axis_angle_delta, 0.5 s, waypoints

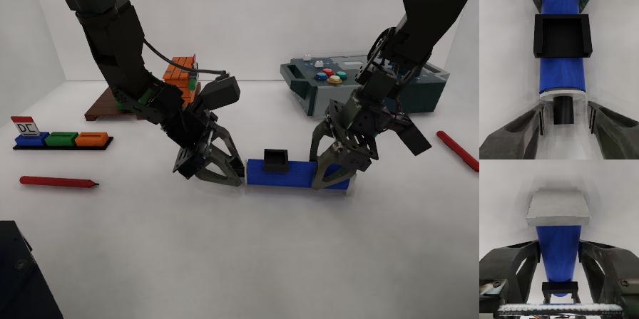R 250 -95 25, 3 34 -94, -99 11 1, 43. L 259 39 23, -6 -70 -71, -100 7 1, 39. Camera -111 29 324, 80 1 -60, 0 -100 -1

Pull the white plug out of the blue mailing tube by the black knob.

right position: 0.0 0.0 0.0; rotation: 0.25 0.09 0.96 0.1; gripper: 3.2
left position: 0.3 -0.3 0.1; rotation: -0.19 -0.83 -0.53 1.2; gripper: 3.8
